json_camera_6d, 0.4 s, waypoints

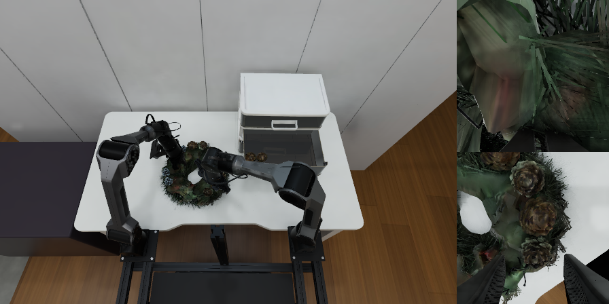R -63 111 955, -8 40 91, 72 66 -23, 47. L -197 53 1105, 33 64 69, -12 -70 70, 1. Camera 1040, 1 -49 -87
{"right": {"position": [-0.063, 0.111, 0.955], "rotation": [0.693, -0.633, 0.343, 0.716, 0.661, -0.226], "gripper": 0.047}, "left": {"position": [-0.197, 0.053, 1.105], "rotation": [-0.936, 0.316, 0.152, -0.122, -0.700, 0.703], "gripper": 0.001}}

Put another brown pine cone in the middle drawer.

{"right": {"position": [-0.081, 0.134, 0.966], "rotation": [0.729, -0.586, 0.354, 0.684, 0.650, -0.331], "gripper": 0.048}, "left": {"position": [-0.208, 0.077, 1.117], "rotation": [-0.951, 0.287, 0.115, -0.114, -0.671, 0.732], "gripper": 0.003}}
